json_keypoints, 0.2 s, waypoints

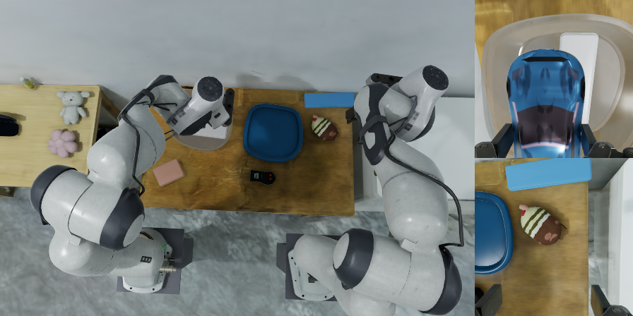R 438 -413 253, 0 14 -99, -3 -99 -14, 88. L 490 123 149, 14 17 -98, -99 5 -13, 70. Camera 69 -19 1358, 21 0 -98, 4 -100 0
{"right": {"points": [438.2, -429.4, 371.6, 439.5, -359.7, 260.1, 436.5, -466.4, 245.4]}, "left": {"points": [473.0, 102.6, 265.9, 445.2, 125.4, 142.8, 534.7, 120.6, 154.9]}}

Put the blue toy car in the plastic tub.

{"right": {"points": [437.9, -429.6, 371.7, 438.9, -359.6, 260.4, 436.4, -466.3, 245.4]}, "left": {"points": [491.2, 100.1, 261.7, 485.1, 122.1, 141.2, 534.8, 117.8, 148.5]}}
